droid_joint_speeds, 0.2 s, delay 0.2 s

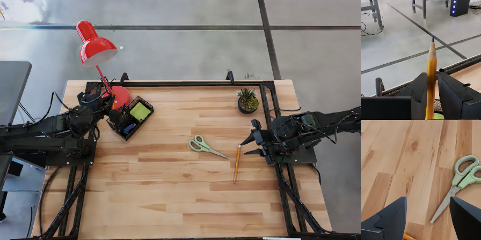R joints 10 31 33 -43 -1 -1, -40 -245 177, -15 74 -65, 98 20 0, 34. L joints 8 29 27 -21 -51 -16, 162 283 236, 85 -46 -25, -48 -87 -5, 7. Camera -305 23 1026, 42 -2 -91, -2 -100 1

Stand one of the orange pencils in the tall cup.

[0.00, 0.00, 0.00, 0.00, 0.00, 0.00, 0.58, -0.07, -0.05, -0.44, 0.35, -0.07, -0.05, 1.00]
